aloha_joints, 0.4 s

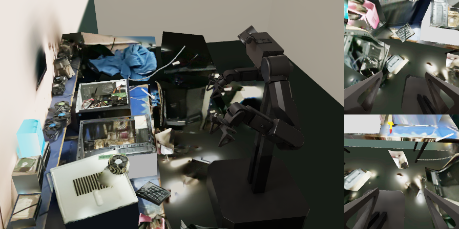R joints 39 11 -7 -128 -13 1 45, 326 -254 164, 70 4 -71, 5 -100 0, 99. L joints -4 -42 17 124 38 20 -89, 452 421 322, 56 11 -82, 19 -98 0, 100. Torso joints 21. Base. Camera 812 1648 1324, -10 -82 -56, -99 12 0
[-0.071, -0.737, 0.303, 2.159, 0.663, 0.347, -1.547, 1.00, 0.677, 0.190, -0.122, -2.237, -0.229, 0.024, 0.791, 0.99, 0.021, 0.000, 0.000, 0.000]

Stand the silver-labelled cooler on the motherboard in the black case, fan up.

[-0.071, -0.737, 0.303, 2.159, 0.663, 0.347, -1.547, 1.00, 0.677, 0.190, -0.122, -2.237, -0.229, 0.024, 0.791, 0.99, 0.021, 0.020, -0.002, -0.001]
